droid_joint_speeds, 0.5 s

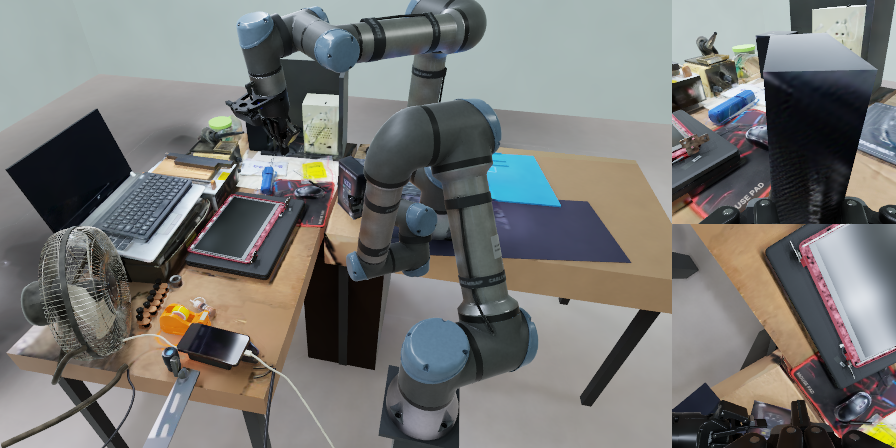R joints -47 -88 -89 -102 88 -17, 413 -112 336, -9 -12 -99, 87 -50 -1, 1. L joints -149 -128 -132 59 104 -1, 250 -258 110, 66 -67 -34, -73 -69 -7, 34. Camera 73 807 899, 17 -75 -64, -98 -22 0

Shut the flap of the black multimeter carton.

[0.00, 0.00, 0.01, 0.00, 0.00, 0.00, 1.00, 0.01, -0.04, 0.00, 0.04, 0.00, 0.00, 0.83]
